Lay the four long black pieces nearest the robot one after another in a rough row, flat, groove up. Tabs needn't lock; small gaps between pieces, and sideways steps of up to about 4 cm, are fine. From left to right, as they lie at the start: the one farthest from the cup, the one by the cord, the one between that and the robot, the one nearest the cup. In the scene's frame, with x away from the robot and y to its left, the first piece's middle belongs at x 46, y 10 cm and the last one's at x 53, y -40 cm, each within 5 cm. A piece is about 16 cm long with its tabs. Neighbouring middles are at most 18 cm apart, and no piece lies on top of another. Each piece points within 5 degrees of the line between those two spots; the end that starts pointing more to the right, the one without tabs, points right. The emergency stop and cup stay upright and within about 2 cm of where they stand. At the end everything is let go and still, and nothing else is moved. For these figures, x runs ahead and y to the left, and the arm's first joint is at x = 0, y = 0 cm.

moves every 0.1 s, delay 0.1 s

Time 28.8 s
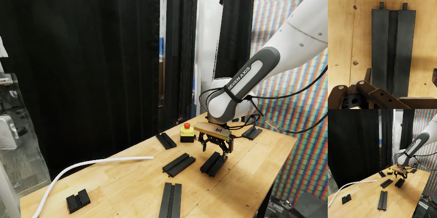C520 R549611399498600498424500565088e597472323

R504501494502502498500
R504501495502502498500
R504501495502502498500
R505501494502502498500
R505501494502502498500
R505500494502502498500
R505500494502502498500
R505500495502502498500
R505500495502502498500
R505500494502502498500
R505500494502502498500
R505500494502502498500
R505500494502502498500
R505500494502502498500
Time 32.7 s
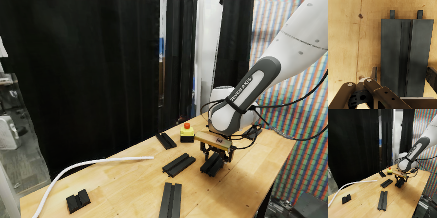C520 R550619395499600500425500566069e596473324

R501501503500500499460
R502501503500500499460
R502501503500500499460
R502501503
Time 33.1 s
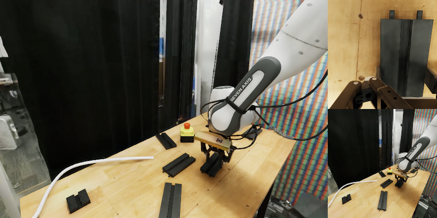C520 R550618395500600500425500566064e596473324

R502501503
R502501503
R502501503
R503485504
R503470505
R509463509499501500490
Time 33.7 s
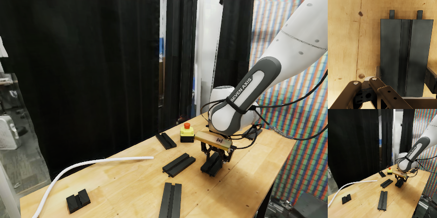C520 R550618396500600501425500566064e596472324

R515460512
R522467515499502500490
R527476517
R529485519498500501490
